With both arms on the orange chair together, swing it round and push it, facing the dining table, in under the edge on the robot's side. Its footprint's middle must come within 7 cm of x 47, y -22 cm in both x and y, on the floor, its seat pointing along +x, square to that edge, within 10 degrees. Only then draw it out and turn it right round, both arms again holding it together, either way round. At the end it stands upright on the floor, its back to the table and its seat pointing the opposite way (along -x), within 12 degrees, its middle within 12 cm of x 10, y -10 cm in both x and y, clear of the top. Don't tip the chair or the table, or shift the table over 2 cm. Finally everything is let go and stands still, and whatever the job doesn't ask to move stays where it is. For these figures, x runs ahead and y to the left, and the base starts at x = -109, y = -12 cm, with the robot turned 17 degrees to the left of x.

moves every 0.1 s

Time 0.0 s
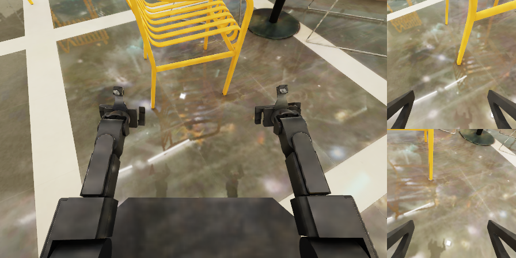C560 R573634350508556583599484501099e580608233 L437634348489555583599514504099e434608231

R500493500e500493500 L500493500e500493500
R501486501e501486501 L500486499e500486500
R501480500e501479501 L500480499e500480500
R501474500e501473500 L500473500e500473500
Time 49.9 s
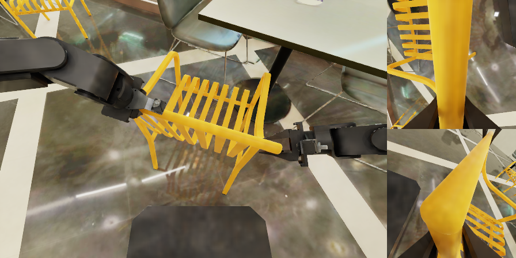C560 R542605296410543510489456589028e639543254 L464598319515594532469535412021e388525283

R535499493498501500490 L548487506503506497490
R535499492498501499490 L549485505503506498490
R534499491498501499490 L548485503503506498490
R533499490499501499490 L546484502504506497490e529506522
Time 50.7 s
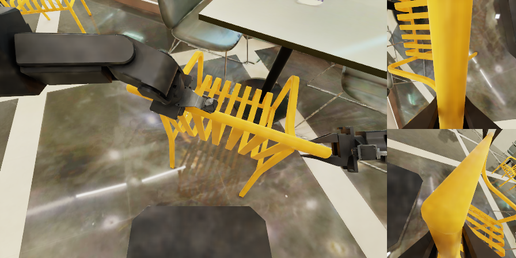C560 R569604293411543514493456590027e645529242 L493597321517593532464536414021e410531301

R534500486498501499490 L546486496503506497490
R533500485499502499490 L547486494502507497490
R532501483 L546486493502507498490
R532501482498502499490 L546487493503506498490
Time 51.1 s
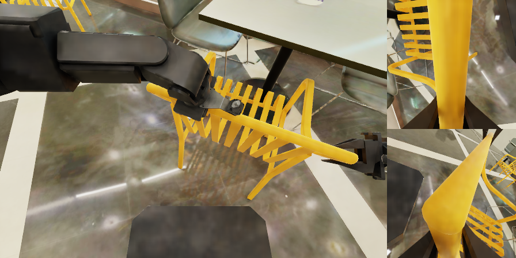C560 R580604290411542517496455589027e646523238 L505596320518593531462536415021e420533306

R532500480497502500490 L545487490503506497490
R531500477497502499490 L544488488502507497490
R532500480497501499490 L545487490502507497490
R532500484497501499490 L545487494502506497490
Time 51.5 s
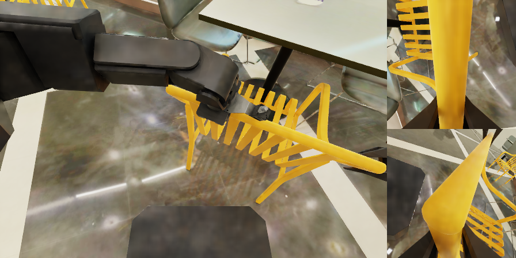C560 R594604285412542520499456590027e646518234 L519596317519593531459537416021e433534310

R526499498 L538486504502505497490e533484509
R518500507 L529487512502505498490e525480507
R512498512 L521485517503504499490
R507499509 L515485514504503499490
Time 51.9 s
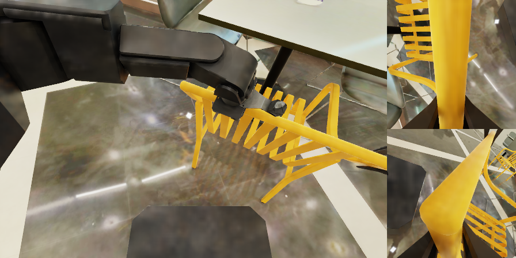C560 R601604287412543519499458591028e646517234 L527596320521593530458536417021e441532312

R506498508 L513485511503502499490
R506497508 L512485511503502499490
R506496509 L513484512503502499490
R506496508 L512484510503502499490
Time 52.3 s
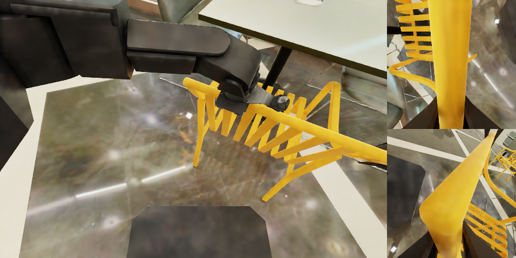C560 R603603289412543519499459591028e646518235 L529596323521593529457536417021e444531313

R506495506 L512483508503502499490
R506494506 L512483508504502498490
R507494507 L512482509504503498490
R506493508 L512481508504503498490
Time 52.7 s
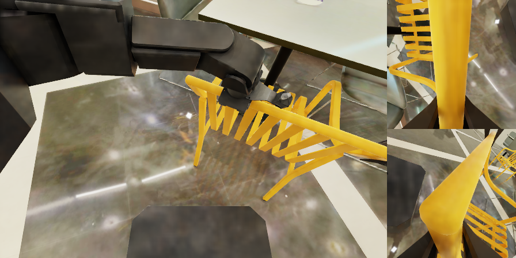C560 R604603290412543518499459591028e646519235 L530595324521593529458536417021e445530313

R504494506 L511482507504502499490
R503495503 L510482503503502499490
R502495502 L510481502503503498490
R503494502 L510481502503503498490
R500500500 L500500500500500500490
R500500500500500500490
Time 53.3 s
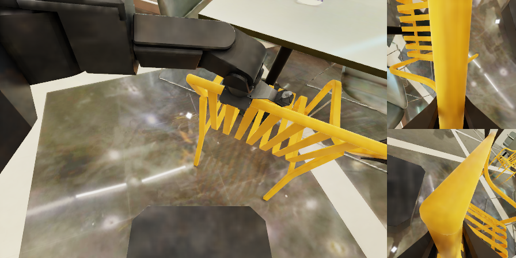C560 R605603291412543518499459591028e646519235 L531595325521593530458536417021e446530313

hold
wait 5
R501499502 L501499502
R501499504 L504499503
R501499508 L507500506
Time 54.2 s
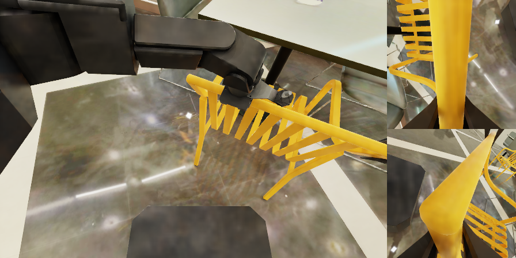C560 R605603292412544518498459591028e646520236 L531595326521593529458536417021e446530313

R501499511 L509500509
R501500515 L510501512
R501499517 L511500515
R501498519501501501490 L511499518501502500490
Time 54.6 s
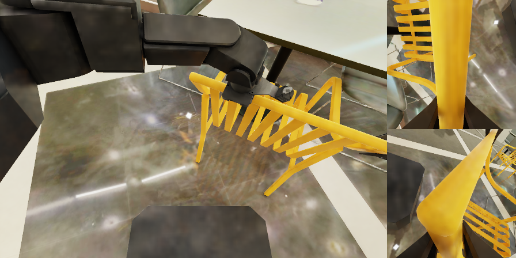C560 R607605296413545518498461592029e646522238 L533597330521594528458534416021e449530313

R501497519 L511497519
R503497519 L511496519
R504496519 L512496518
R504496520 L512496519
